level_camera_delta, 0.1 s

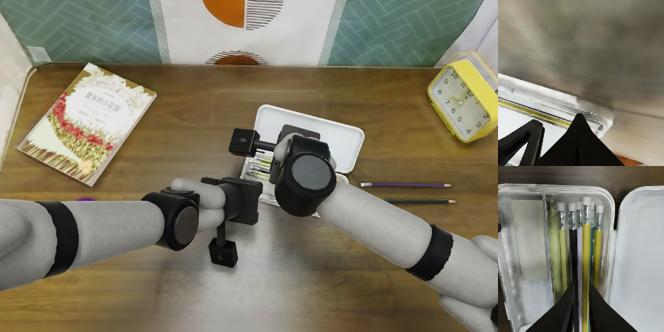R 87 629 272, -5 98 19, 25 -17 95, 12. L 16 637 226, 40 80 44, -91 32 26, 0. Camera 664, 2 92 40, 100 -3 0

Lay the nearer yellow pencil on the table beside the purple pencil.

R500502502500500500499 L499502499499500501500
